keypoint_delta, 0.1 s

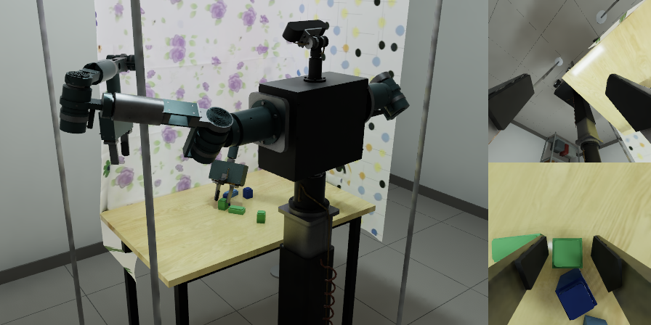R -90 865 1931, -22 88 -42, -89 0 45, 48. L -380 515 1473, 1 100 -2, 14 2 99, 80. Camera 911, 0 34 94, 100 0 0

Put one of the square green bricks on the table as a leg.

R500513500497501502504501497 L500500500
